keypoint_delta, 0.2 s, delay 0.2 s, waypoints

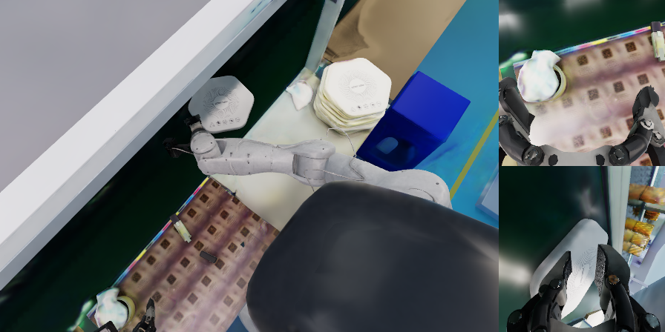R -208 918 464, -36 57 74, -25 -82 52, 27. L -319 811 -155, -46 59 66, 82 -2 58, 120. Camera 967, 0 95 30, 100 0 0

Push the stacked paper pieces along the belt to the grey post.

R500519500501503498499496503
